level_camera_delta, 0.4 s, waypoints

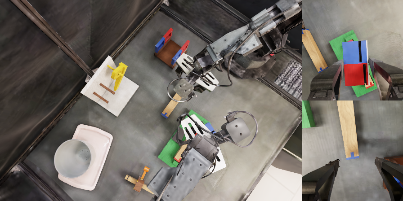R 133 695 198, -15 98 -9, -75 -6 66, 61. L 157 598 2, 33 92 22, 50 2 -87, 44. Camera 766, 0 98 18, 100 0 0

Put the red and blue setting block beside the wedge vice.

R430442476530536528501 L616593474503518498456
